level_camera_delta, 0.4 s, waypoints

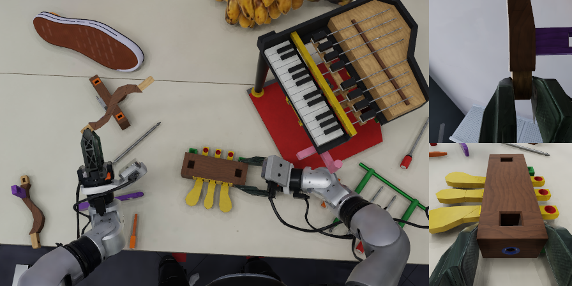R 59 906 223, -93 33 18, 18 -1 98, 50. L -228 733 259, -13 -47 87, -18 88 44, 14. Camera 933, 0 95 31, 100 0 0

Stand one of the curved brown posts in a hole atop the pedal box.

R501502500500500499456 L541482493523527545486
